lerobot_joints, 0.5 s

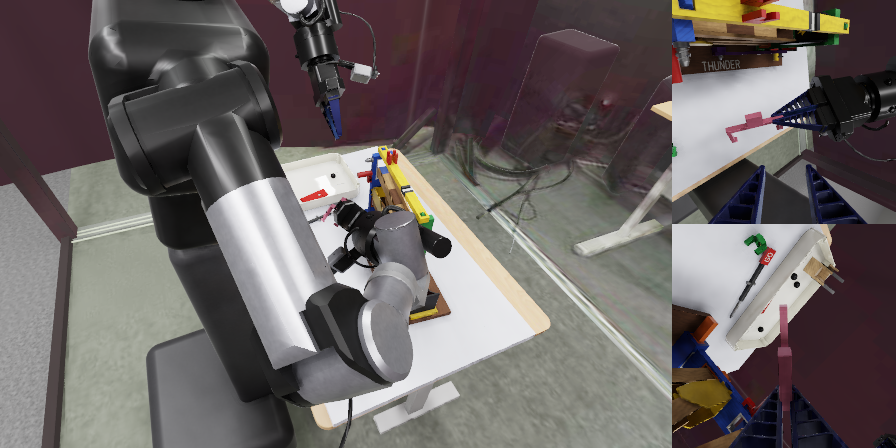R joints -17 -59 44 -111 -111 39 56, 237 -32 205, -2 86 -52, -64 38 66, 8. L joints -65 90 -68 -129 122 37 61, 269 77 335, 3 -71 -70, -10 -70 71, 32. Camera -19 -605 821, 26 64 -72, 92 -38 0
{"right_j1.pos": -16.8, "right_j2.pos": -59.1, "right_j3.pos": 44.4, "right_j4.pos": -111.2, "right_j5.pos": -111.2, "right_j6.pos": 38.6, "right_j7.pos": 56.4, "right_grip.pos": 8, "left_j1.pos": -64.6, "left_j2.pos": 89.5, "left_j3.pos": -68.4, "left_j4.pos": -128.6, "left_j5.pos": 121.8, "left_j6.pos": 37.4, "left_j7.pos": 60.5, "left_grip.pos": 31}

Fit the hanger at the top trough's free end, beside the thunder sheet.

{"right_j1.pos": -24.0, "right_j2.pos": -63.1, "right_j3.pos": 46.8, "right_j4.pos": -116.7, "right_j5.pos": -98.7, "right_j6.pos": 39.3, "right_j7.pos": 55.3, "right_grip.pos": 0, "left_j1.pos": -64.5, "left_j2.pos": 89.5, "left_j3.pos": -68.3, "left_j4.pos": -128.5, "left_j5.pos": 121.9, "left_j6.pos": 37.5, "left_j7.pos": 60.6, "left_grip.pos": 31}
